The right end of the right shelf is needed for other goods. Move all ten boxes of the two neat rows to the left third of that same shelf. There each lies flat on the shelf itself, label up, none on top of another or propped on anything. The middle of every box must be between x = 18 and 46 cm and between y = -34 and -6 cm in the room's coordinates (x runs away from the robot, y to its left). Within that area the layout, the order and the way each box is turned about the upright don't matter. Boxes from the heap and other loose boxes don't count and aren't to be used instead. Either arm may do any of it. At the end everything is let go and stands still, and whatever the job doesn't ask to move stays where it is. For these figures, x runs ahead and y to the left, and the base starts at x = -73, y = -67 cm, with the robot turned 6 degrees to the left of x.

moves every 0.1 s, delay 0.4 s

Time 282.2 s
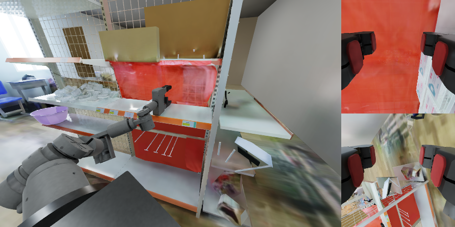C526 R626557188551564558456577454106e581545093 L496569496530507595493600495106e404594373 E540526

L487501504
L489501503
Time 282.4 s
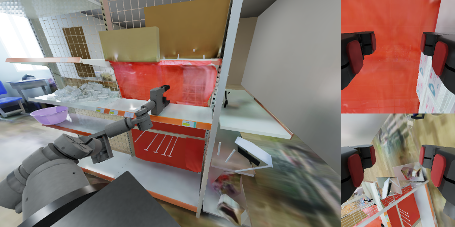C526 R626557188551564558456577454106e581545093 L493569497530507595493600495106e401593372 E540526

L490501503
L488500504
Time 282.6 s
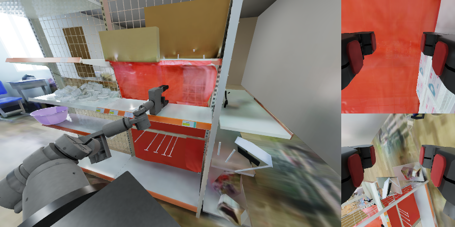C526 R626557188551564558456577454106e581545093 L490569498530507595493600495106e399593371 E540526

L487500504
L486500504
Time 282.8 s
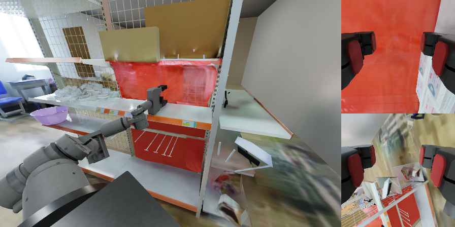C526 R626557188551564558456577454106e581545093 L487570499530507595493600495106e396592371 E540526

L487501504
L487501504
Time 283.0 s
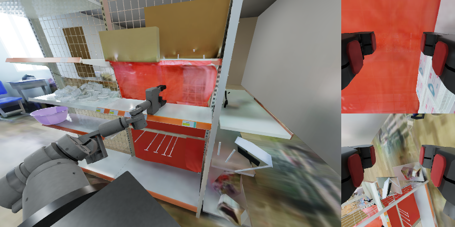C526 R626557188551564558456577454106e581545093 L485569499530507595493600495106e394592370 E540526

L487501503
L489501503
